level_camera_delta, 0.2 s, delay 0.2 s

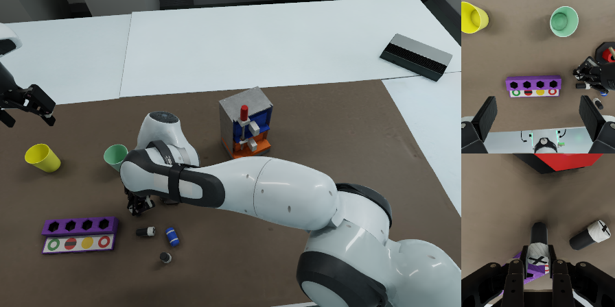R -302 762 258, -41 83 -37, 65 -2 -76, 27. L -451 466 356, 1 100 -3, 100 -1 2, 88. Camera 810, 0 86 51, 100 0 0

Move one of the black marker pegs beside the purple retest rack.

R499497508503500499473
